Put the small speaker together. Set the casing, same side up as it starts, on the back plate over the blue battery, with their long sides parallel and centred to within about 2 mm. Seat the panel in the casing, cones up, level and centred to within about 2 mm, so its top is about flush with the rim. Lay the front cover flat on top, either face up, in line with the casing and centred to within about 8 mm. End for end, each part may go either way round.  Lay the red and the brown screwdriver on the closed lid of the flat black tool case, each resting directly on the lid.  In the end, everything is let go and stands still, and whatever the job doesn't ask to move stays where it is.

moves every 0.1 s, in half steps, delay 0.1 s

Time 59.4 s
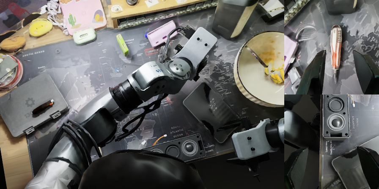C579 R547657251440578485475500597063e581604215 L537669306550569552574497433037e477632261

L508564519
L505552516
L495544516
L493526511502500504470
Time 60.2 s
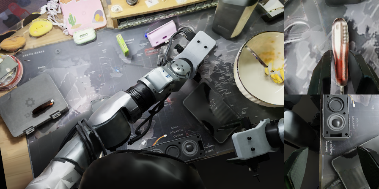C579 R547657251440578485475500597063e581604215 L539680310551569552573498432021e483630259

L496504500500500502487
L496480500
L496456500
L502436496
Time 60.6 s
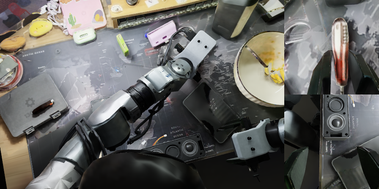C579 R547657251440578485475500597063e581604215 L538678310550569553573500431021e483629260

L505432492
L509450493
L508472495
L502492500
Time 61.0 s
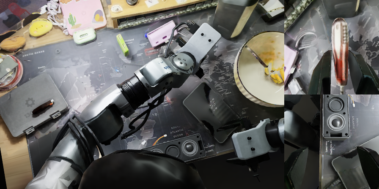C579 R547657251440578485475500597063e581604215 L538669310550569552572500431021e480629262

L504494500
L504494500
L502494502
L502496502
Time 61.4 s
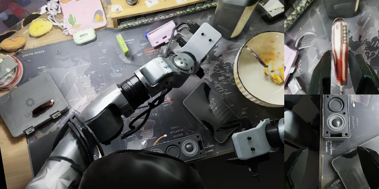C579 R547657251440578485475500597063e581604215 L538669310550569552572500431021e480628262

hold
hold
hold
hold
